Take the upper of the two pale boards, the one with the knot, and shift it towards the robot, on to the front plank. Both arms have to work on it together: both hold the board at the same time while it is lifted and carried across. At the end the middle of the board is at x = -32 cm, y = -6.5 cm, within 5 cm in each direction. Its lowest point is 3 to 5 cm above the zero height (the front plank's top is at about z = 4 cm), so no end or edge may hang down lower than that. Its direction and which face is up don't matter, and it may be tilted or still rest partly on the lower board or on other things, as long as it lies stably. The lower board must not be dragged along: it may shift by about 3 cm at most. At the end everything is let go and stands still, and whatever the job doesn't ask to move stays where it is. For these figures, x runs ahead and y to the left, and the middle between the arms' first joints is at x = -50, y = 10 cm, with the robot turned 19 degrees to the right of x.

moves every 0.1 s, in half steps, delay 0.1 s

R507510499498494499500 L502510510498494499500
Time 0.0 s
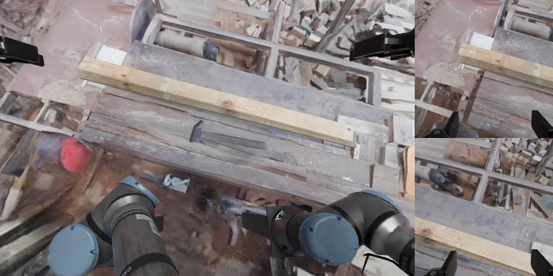C571 R590588326500588548600499503087 L408590321501589546600498503087

R512520498497490497500 L505520519496490498500
R526546496492476494500 L513544542492476494500
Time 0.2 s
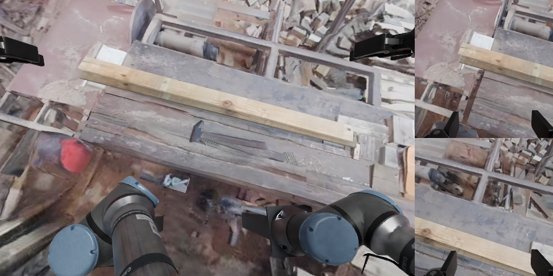C571 R591588326499588548600499504087 L408591321500589546600498504087

R537568494489466491500 L519564562489464491500
R555598493481450488500 L528592588482448486500
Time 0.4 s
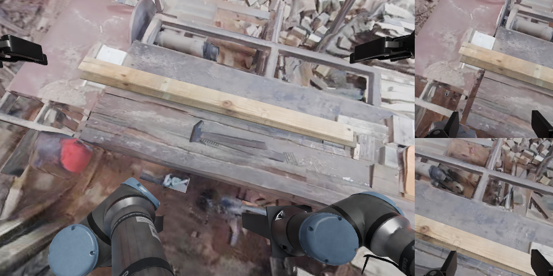C571 R592591326498589546600498509087 L409593324499590544600497509087

R569622490478438484500 L536614611478436484500
R581642488475428481500 L543632626475428483500
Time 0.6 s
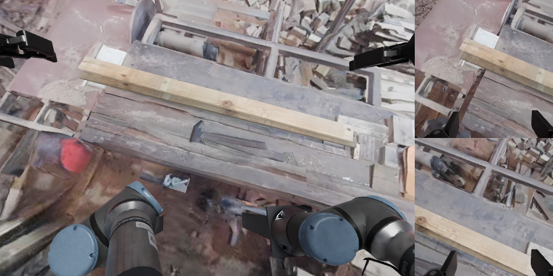C571 R596597325496591542598495519087 L410599329497591541598494520087

R589656485474422480500 L547644637473422482500
R591664484472416480500 L550650640473418482500
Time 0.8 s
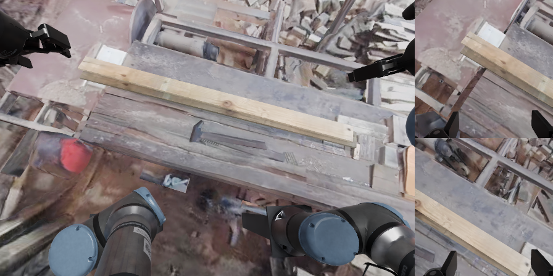C571 R601605325494593537594492534087 L413607337495594535593492535087

R592670482470414479500 L551652643473416482500
R592674482470414479500 L552656641473416482500
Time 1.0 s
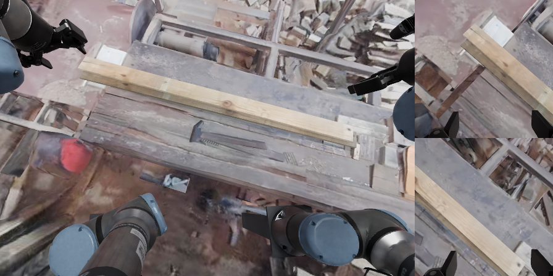C571 R606615324493595530586491551087 L416616345494596528585491551087

R590676481470414479500 L550658640471416481500
R588678482469412481500 L548664635471416481500
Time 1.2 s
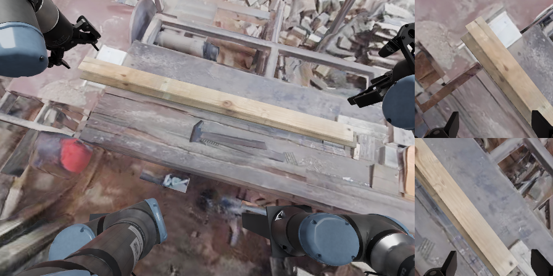C571 R612626323493597522575491566087 L419625354493598521575491566087

R583680483469412481500 L547666632471416481500
R576678484470414479500 L542672622471416481500
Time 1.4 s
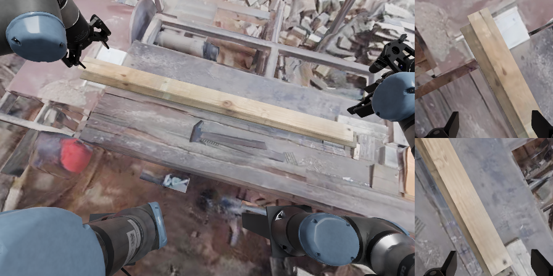C571 R617636322493599515561492579087 L421635362494599514561493579087

R569676485470416479500 L542676613471418481500
R555660488476436484500 L534668590478436486500
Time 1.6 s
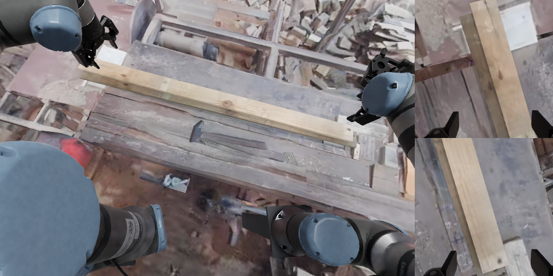C571 R621647321496600508546495589087 L424645369496600507547495588087

R541644489483456489500 L527658570485454489500
R527614492490474494500 L519628547490472494500
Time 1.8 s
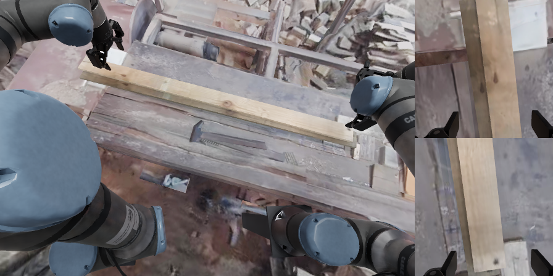C571 R624657321499600502533498594087 L426655374499600502534499594087

R518588494494488498500 L511600531495486496500
R510558498498494499500 L506566518498492499500
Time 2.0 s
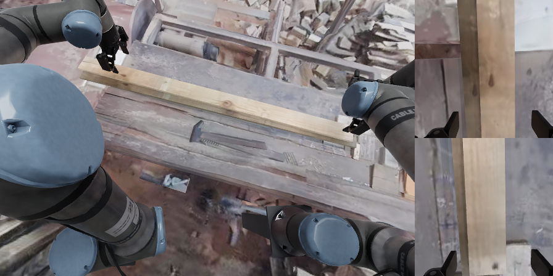C571 R626663320500600500529500596087 L427663377500600500529500596087

R505536498 L504540510
R503520499 L503524503
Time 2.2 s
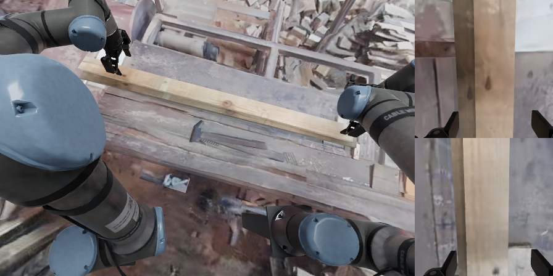C571 R626666320500600500528500596087 L427666378500600500528500596087

R501510498 L502512501
R500504500 L502506501
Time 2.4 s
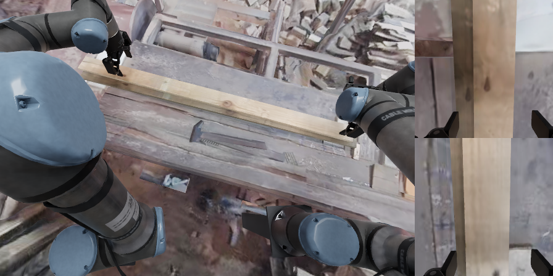C571 R627667320500600500528500596087 L427667378500600500528500596087

L500504500
hold
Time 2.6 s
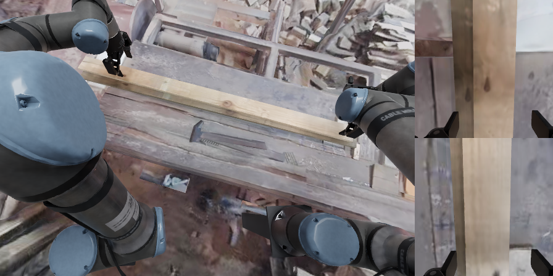C571 R627668320500600500528500596087 L427668378500600500527500596087

hold
hold
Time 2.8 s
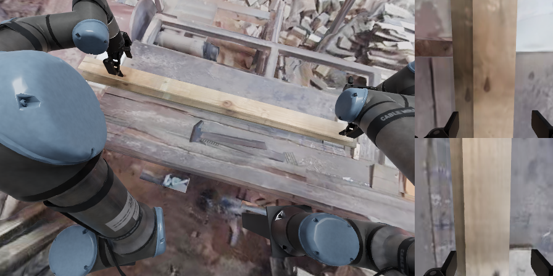C571 R627668320500600500528500596087 L427668378500600500527500596087

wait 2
R499508497 L502510501498502499500
R500518496498500499500 L502522501
R497536492496502498500 L501544503496502498500
R498550490494502498500 L502564505494502498500
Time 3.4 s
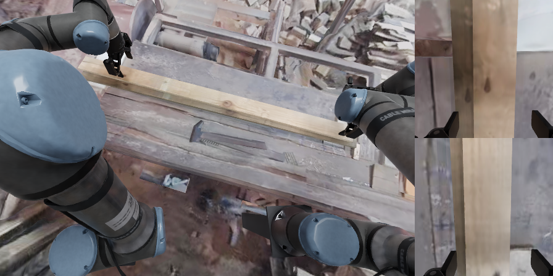C571 R626669320500600500528500596087 L427669378500600499528501596087

R498554490494502498500 L501570503494502498500
R499554493 L501572503
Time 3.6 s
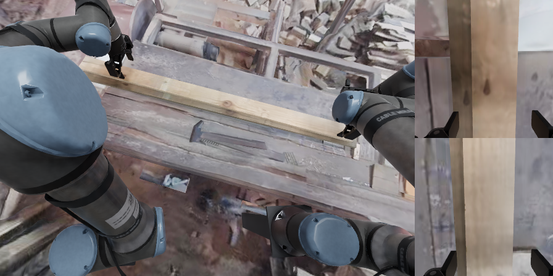C571 R626672319500600499528501596087 L427673378500600498528502596087

R498544495 L502558501
R499534497 L502544501
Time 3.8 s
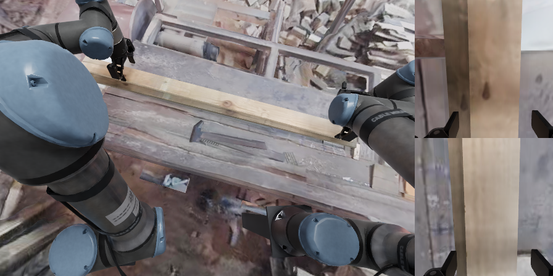C571 R626675319501600498529502596087 L427678378501600497529503596087

R499522497 L502528501
R500514500 L502516501
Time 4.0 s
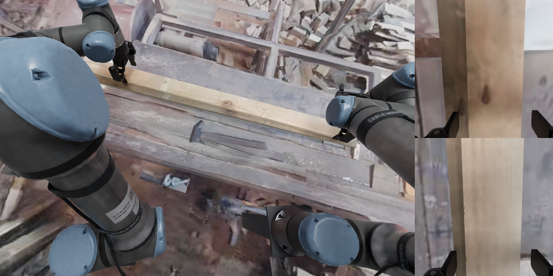C571 R626677319501600497529502596087 L427680378501600497529503596087

R500508500500500500460 L502510501500500500460
R500504500500500500460 L500504500500500500460
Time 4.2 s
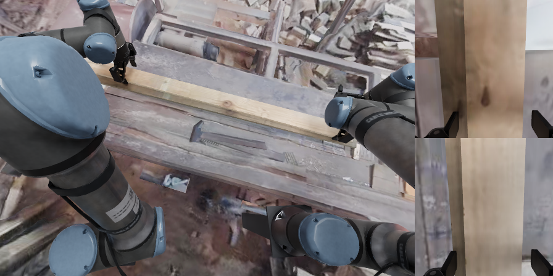C571 R626678319501600497529502596087 L427681378501600497529503596087

R500502500500500500460 L500502500500500500460
hold
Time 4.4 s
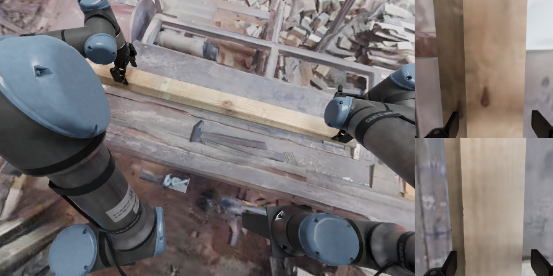C571 R626678319501600497529502596073 L427681379501600497529503596077

R500500500500500500475 L500500500500500500471
R500500500500500500482 L500498500500500500482
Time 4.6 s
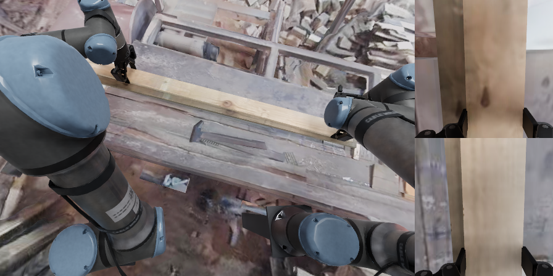C571 R626678319501600497529502596066 L427681379501600497529503596066

R500500500500500500482 L500498500500500500482
R500500500500500500482 L500498500500500500482
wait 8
R500488500 L500488500
R500478500 L500478500
R500454500 L500454500
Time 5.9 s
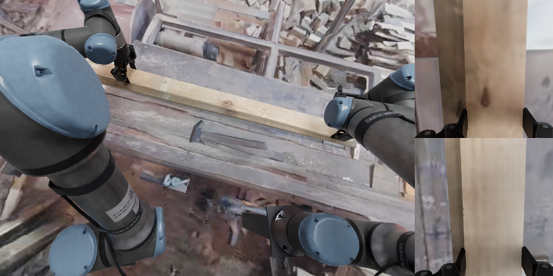C571 R626678318501600497529503596066 L427681378501600496529503596066

R499432502 L499434502
R499428502 L499430502
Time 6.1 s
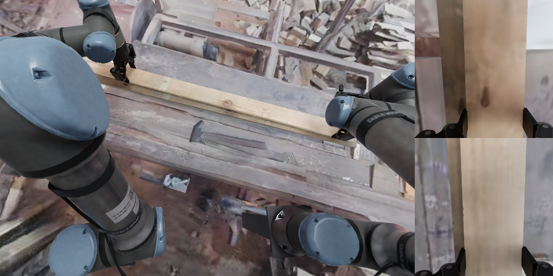C571 R626675318501600497529503596066 L427678378501600496529503596066

R500432500 L501434503
R500450500 L501452503
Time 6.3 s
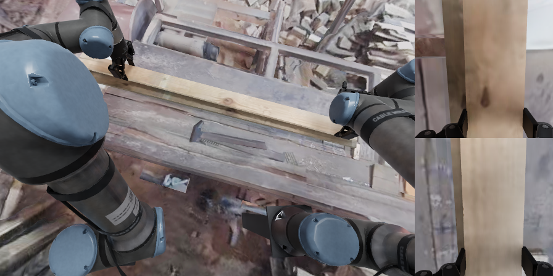C571 R626671318501600497529503596066 L427674378501600496529503596066

R500466500 L501470503
R499480502 L501482503
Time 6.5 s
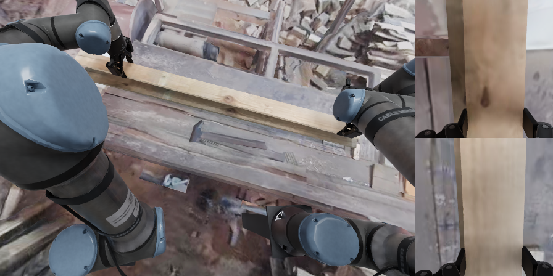C571 R626668318501600497529503596066 L427671378501600496529503596066

R501488503 L499492502
R501494503 L499496502
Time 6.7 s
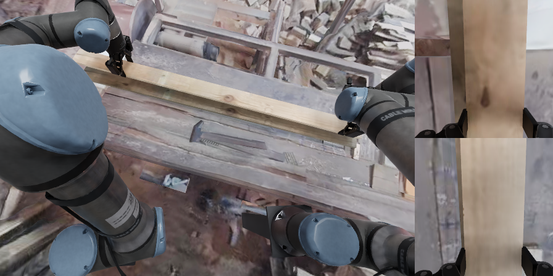C571 R626667318501600497529503596066 L427670378501600496529503596066

R501496503
hold
